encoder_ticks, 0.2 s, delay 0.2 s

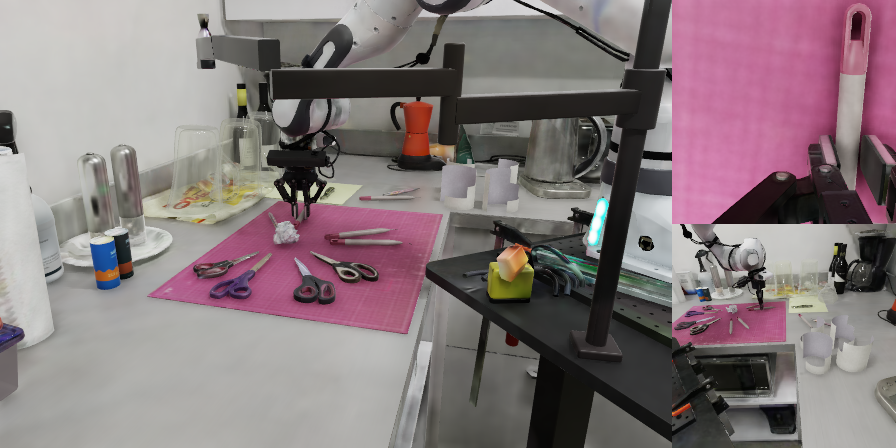R joints 35 61 -10 -79 13 139 53, 638 322 16, 0 0 -100, 54 84 0, 21. Camera -506 759 413, 86 -40 -33, -42 -91 0
2447,2744,1930,1147,2197,3627,2648,21

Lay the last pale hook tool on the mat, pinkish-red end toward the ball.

2452,2681,1906,1103,2209,3602,2679,30
